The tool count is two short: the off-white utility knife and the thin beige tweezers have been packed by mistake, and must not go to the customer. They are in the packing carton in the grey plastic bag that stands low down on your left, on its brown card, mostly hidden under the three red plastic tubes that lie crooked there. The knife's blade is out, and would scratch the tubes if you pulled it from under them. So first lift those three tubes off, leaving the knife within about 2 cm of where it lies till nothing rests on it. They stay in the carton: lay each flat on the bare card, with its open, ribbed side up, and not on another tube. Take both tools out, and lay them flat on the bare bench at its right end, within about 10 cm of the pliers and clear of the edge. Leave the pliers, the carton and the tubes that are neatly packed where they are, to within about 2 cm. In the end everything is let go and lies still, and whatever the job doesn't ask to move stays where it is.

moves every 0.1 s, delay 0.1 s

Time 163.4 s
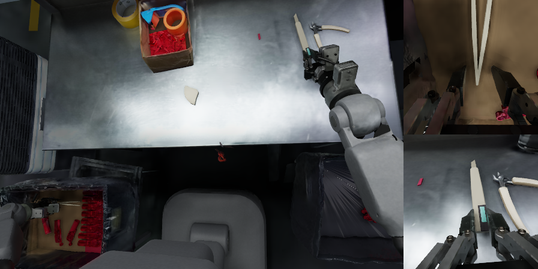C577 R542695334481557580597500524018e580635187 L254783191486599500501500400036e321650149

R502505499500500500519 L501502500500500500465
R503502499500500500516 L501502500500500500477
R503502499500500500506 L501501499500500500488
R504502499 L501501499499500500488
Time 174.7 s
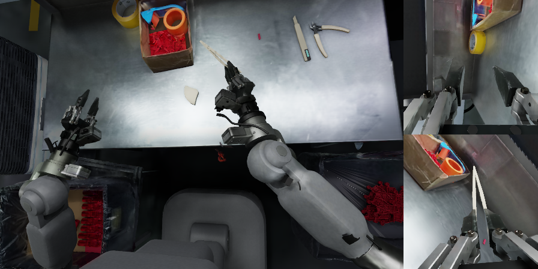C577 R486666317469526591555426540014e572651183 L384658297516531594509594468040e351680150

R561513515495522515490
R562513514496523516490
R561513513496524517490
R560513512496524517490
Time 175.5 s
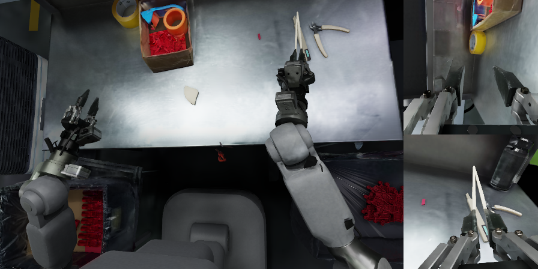C577 R536677328520536591594467492014e559668179 L384658297516530594509594468040e351680150

R555508506498524516490e492504523
R553507505498524516490e491503526
R552505503498523515490
R548505502498522515490
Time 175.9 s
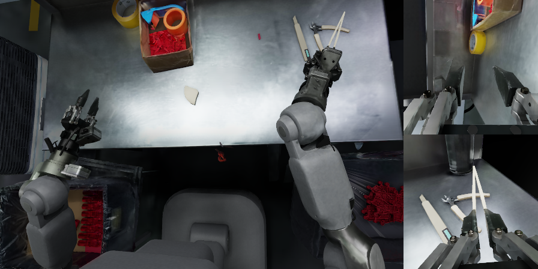C577 R559682330541548578591488460014e555670187 L384658297516530594509594468040e351680150

R536504501498516512490e496496523
R524501502499511508490e505490517
R513498501499505502490
R502498502
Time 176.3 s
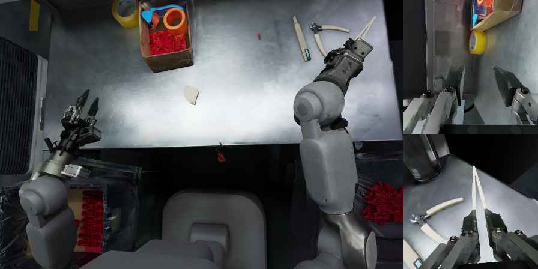C577 R572684330548557567581500441014e552670195 L384658297516530594509594468040e351680150

R498499501
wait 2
R498506501
R498512500
R498523498e513491492
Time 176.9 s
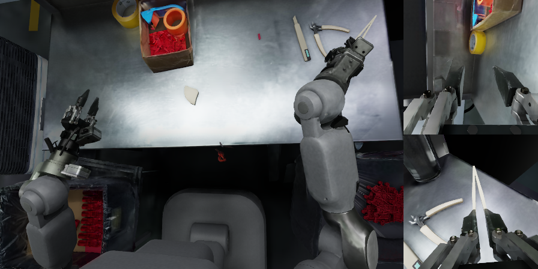C577 R572685330548557567581500442014e554669195 L384658297516530594509594468040e351680150

R497531498e516488491
R499528497
R498522498
R500511499e507494498
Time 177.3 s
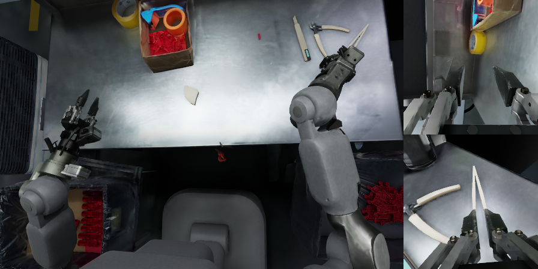C577 R571694330548557567581500442014e557667193 L384658297516530594509594468040e351680150

R500505500e507493500
hold
hold
hold
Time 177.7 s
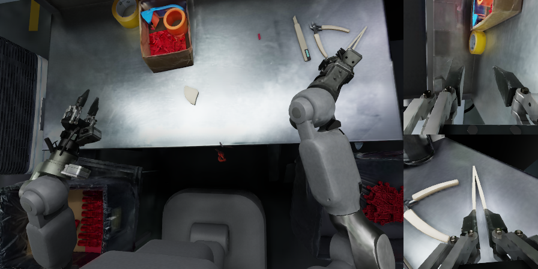C577 R571697330548557567581499442014e558666192 L384658297516530594509594468040e351680150

hold
R500499500500500500523
R500498499500500500523
R499494499500500500519e511489501
R498489499500499500507e514485501
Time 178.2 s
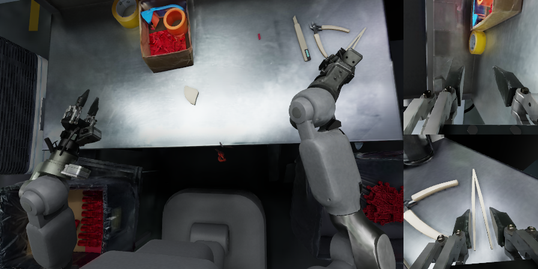C577 R571696329548557566581500441032e559665192 L384658297516530594509594468040e351680150

R498474498
R495465497500497500500
R494456497501495501500e520476498
R496452496502494500500e525468495
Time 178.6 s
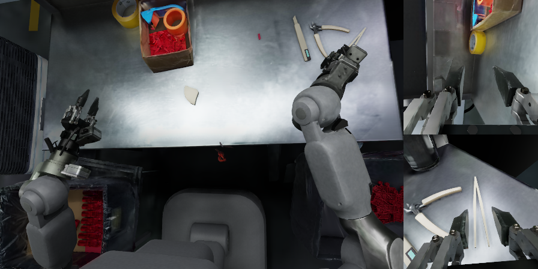C577 R570687328546559567583500444035e564660193 L384658297516530594509594468040e351680150

R499461497501494498500
R497475498500495499500
R497487500
R498493501e507489500
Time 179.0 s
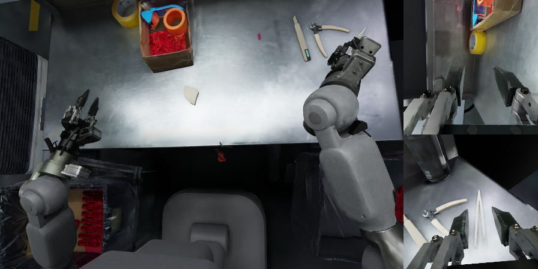C577 R569675327542558570586500449035e571651191 L384658297516530594509594468040e351680150

R498499500e506491500
hold
R497500500
R498500500
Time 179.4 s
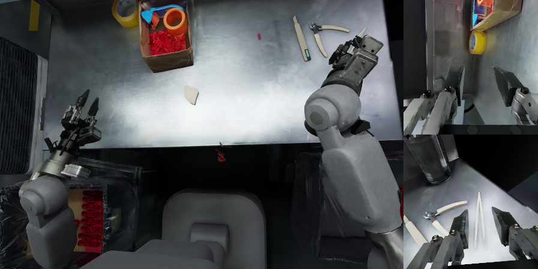C577 R570674327541558570586500449035e572649191 L384658297516530594509594468040e351680150

R498499500
hold
hold
hold
